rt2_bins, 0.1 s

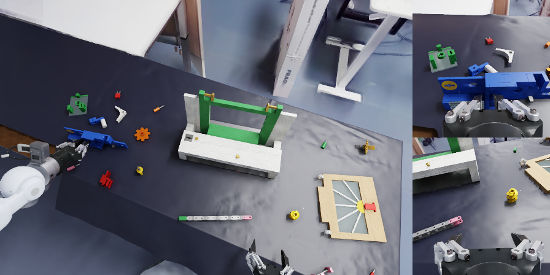R 305 -210 43, 76 8 -65, -1 -99 -14, 90. L 450 500 41, 76 7 -64, 10 -100 0, 22. Camera 198 -45 898, 42 14 -90, 31 -95 0

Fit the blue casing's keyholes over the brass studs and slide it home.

0 128 128 128 128 128 128 0 128 128 128 128 128 128 205
